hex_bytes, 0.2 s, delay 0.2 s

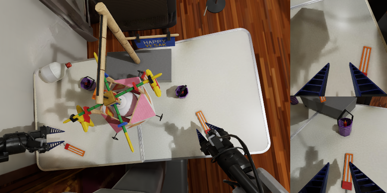R 100 800 -46, -48 61 63, 81 4 58, 47. L -564 780 -98, 59 80 6, -6 11 -99, 47. Camera 903, -19 98 12, 98 19 0

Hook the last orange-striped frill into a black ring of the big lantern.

6FF82276977675884689875E8A17D8745727879888
